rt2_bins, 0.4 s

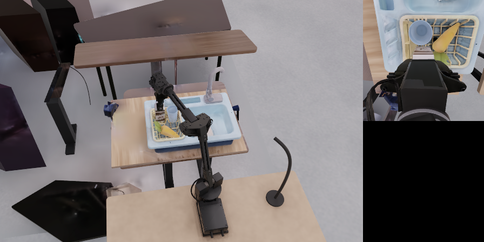R 353 141 170, 1 1 -100, -100 0 -1, 38. Camera -542 200 1146, 63 -11 -77, -16 -99 1

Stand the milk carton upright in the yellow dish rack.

0 128 128 119 128 128 128 255
